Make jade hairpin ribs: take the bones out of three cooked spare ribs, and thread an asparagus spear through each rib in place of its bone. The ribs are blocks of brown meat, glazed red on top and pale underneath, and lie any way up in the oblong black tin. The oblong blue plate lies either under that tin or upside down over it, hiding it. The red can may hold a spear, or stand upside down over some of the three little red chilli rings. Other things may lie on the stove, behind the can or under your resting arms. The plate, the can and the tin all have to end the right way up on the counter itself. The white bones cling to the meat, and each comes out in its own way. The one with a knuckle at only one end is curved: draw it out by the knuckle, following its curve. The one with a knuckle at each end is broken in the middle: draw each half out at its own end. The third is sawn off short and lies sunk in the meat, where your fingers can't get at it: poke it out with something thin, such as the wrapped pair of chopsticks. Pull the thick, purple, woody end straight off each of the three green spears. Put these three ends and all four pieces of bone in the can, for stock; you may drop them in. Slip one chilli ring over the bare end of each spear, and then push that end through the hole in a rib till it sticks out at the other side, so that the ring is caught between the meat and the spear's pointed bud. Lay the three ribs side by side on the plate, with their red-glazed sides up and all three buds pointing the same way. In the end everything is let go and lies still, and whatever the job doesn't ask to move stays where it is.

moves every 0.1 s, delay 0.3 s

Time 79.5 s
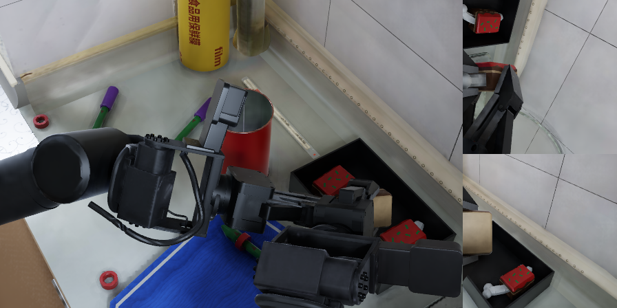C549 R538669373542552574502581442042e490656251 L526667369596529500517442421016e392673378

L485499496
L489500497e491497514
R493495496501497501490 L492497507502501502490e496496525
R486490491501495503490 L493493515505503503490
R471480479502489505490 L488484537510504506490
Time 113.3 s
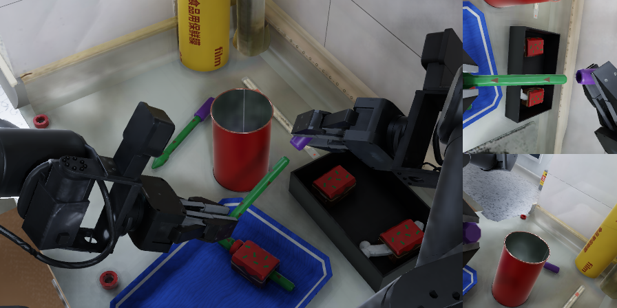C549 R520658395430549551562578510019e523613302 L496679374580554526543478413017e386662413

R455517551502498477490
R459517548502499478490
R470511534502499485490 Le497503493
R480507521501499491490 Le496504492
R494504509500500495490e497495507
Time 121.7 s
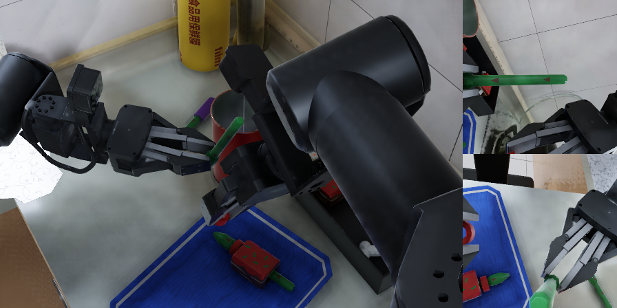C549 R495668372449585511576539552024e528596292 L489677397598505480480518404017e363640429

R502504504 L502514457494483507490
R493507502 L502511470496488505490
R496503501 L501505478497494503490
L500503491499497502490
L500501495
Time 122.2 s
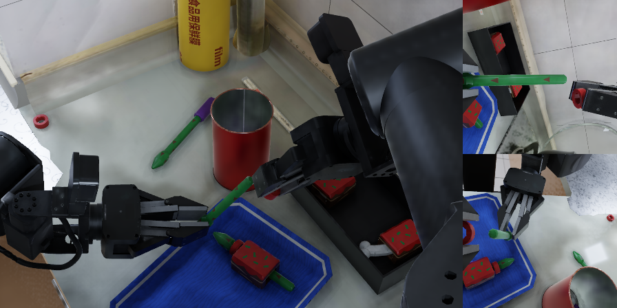C549 R507659373440579516576549543024e528593290 L488686378597519514512511401017e361655412

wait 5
R499501501
R498502503499499499490
R497503503
R497503502
R498503502
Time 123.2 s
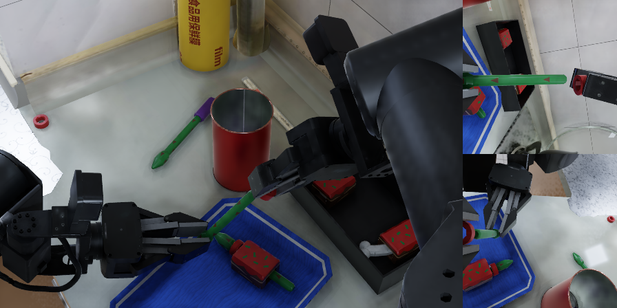C549 R506660374440579515575549544024e528594290 L488688374596521518516510402017e362659406

R497504502
R497504502
R497504501
R497504500
R497505499
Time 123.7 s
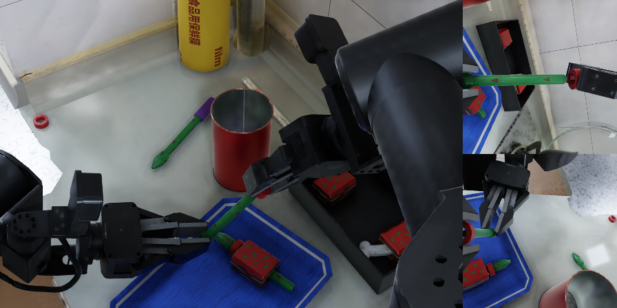C549 R505661375440579514575549544024e527594292 L488688374596521518516510402017e362659406

R497505499
R498503500
R498503500
R497504500
R496505499
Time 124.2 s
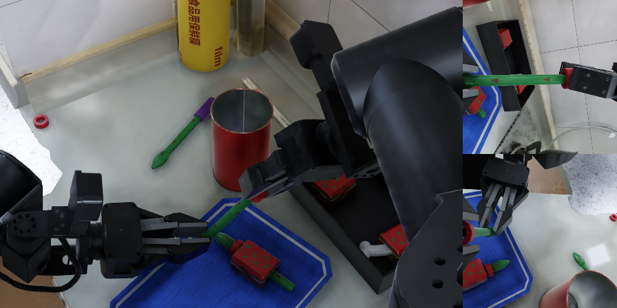C549 R504664376440579514575549544024e527595293 L488688374596521518516510402017e362659406

R496505499
R497503499 L500498499
R497503500
R497504500
R497504500
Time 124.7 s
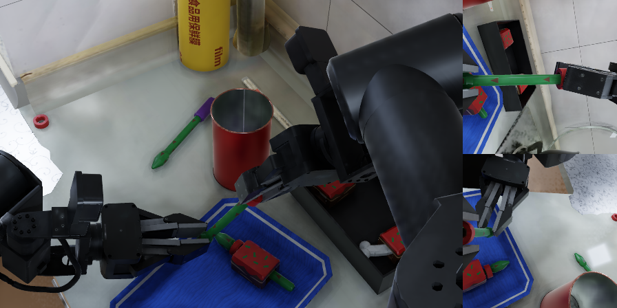C549 R503665376441579514576549544024e527596293 L488688374596522518516510402017e362659406

R498502500
hold
hold
hold
R497504500
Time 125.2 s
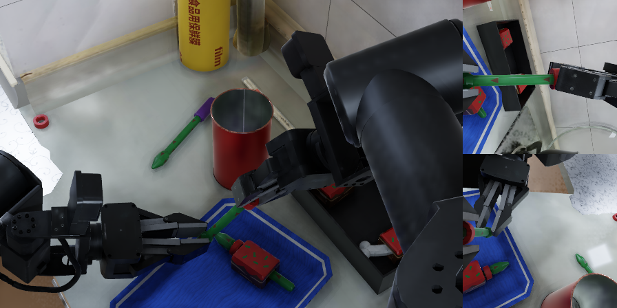C549 R502667375440579514575549544024e527598293 L488688374596521518516510402017e362659406

R494509500
R493511500
R493510500
R496505500500500499514
R499502500500500499514
R500500500500500500512
hold
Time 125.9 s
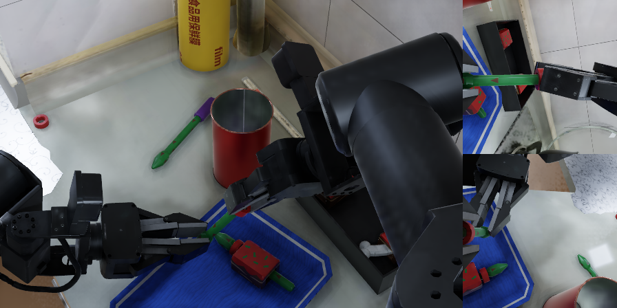C549 R499671376441579514576549544024e527600293 L488688374596521518516510402017e362659406

hold
hold
hold
hold
hold
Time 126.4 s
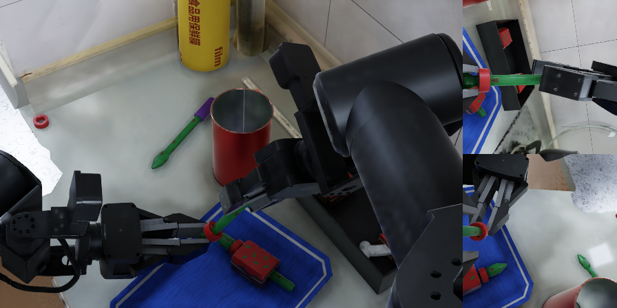C549 R499671376441580514576548544036e527600293 L488687374596521518516510402017e362659406

R504494500
R508488500
R515478501
R520471501
R518475502
R513484502
R510497502500504498500 L500501500501503503490
R511504504501507496500 L500502500502506506490
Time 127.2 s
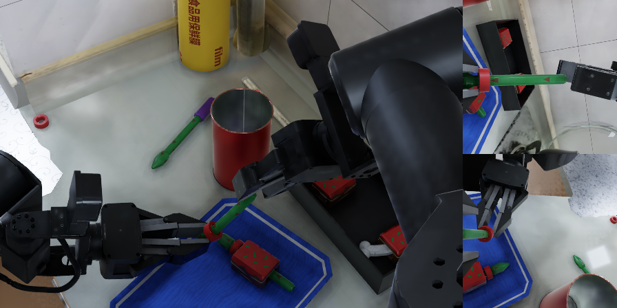C549 R503663376440579514575550544036e527596293 L488687374596521518516510402017e362659406

R519513508502515494500 L502500501504511510490
R526520511502521492500e502525490 L503501500505515515490
R530523511503524492500e501531489 L504499502506517516490
R527523513504524492500 L504497502506518516490
R530524512503525491500 L504498502506518517490
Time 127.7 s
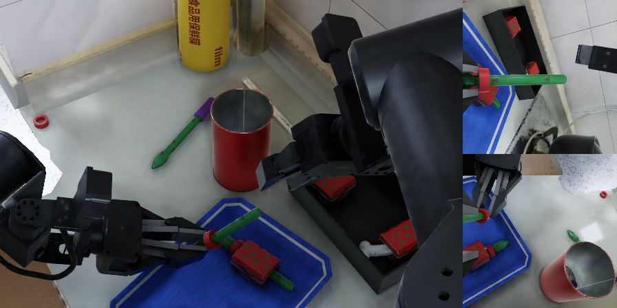C549 R512664378450583524585542532036e528596291 L487691373594534507502515401017e364656412

R529524512503525492500 L505497503506518516490
R530525512503525492500 L507497503506518516490
R530525512503525491500 L507497503506518517490
R529525512503525491500 L507497502507519516490
R529526511503525492500 L507499502507519516490
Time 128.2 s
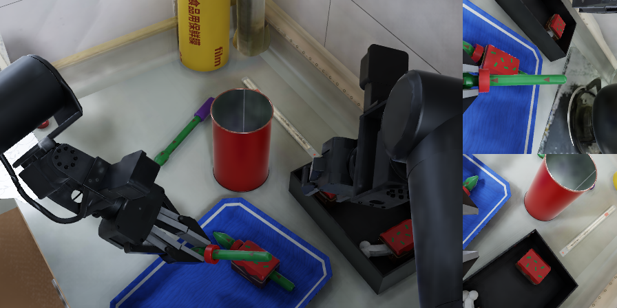C549 R528676385482588545597524492036e527611286 L487694372575564483464518409017e377652424

R526525510503522493500 L506500501506518517490
R522522509503520493500e488530503 L506500502506518517490
R515515507502514495500e490523504 L505503502506517516490
R507511505501509498500 L504505504507516515490
R505504502500504499500 L503512503505511510490
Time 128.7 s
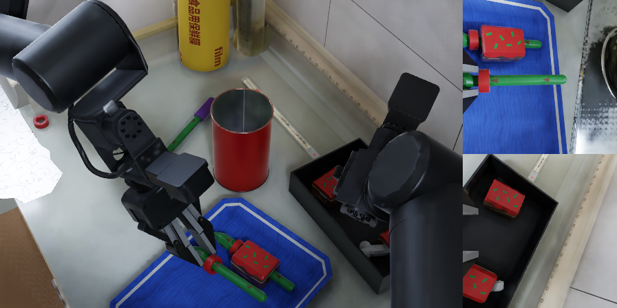C549 R545687390518585549587510452036e524623285 L487695372542586470431509429017e403647432

L504517504503505504490
L499518501501502502490e506492503
L499514500e504493503
L500507502501500500514
L500503502501500501513
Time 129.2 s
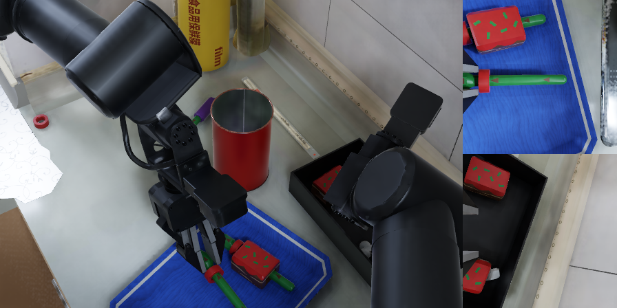C549 R548691392526584548581507442036e521629286 L488701372520594471417500444017e420636435

L500500500500500501511
hold
hold
hold
hold
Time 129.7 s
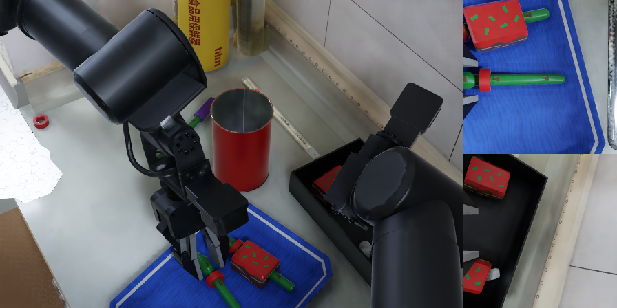C549 R548691392526584548581507442036e521629286 L489703372519594472417500444029e421634435

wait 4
R497496495503501498500 L498492502
R495492490506503497500 L497485504
R489487476512506495500 L507477515503501500500
R484481466517508493500 L516473524507501501500
R479480458519508492517 L536476536512501503500
R477479458520508492517 L549482541516502505500e550449493
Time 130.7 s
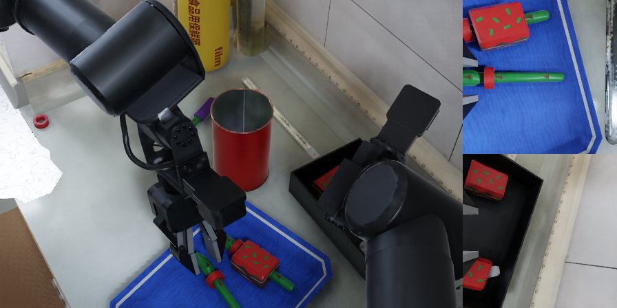C549 R547687389531579553580508440036e520630279 L488700374518594472417499444029e422632436

R480486463513507496512 L554483549517503505500e550442488
R484494470506506500500e484503467 L551483552516504507500
R495500483497504505500e495500490 L544483559513505509500
R501508491489502510500 L539482560509506510500
R507509506485500509500 L530484567506506511500
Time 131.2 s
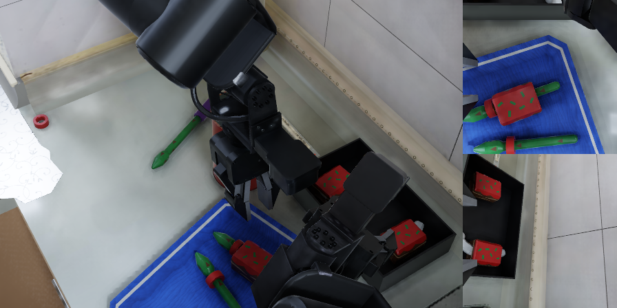C549 R539677372549556567572517433053e512634252 L507690391508599491414503449029e440612433

R508510517484500508500 L523487567504506511500
R500514531487501505500 L511500566503502507500
R495518541490502503500 L503511562502499503500
R484523551492502501500e492522567 L488529557500496498500e486527513
R482524556493503498500e484522571 L480539554500493494500e476530521
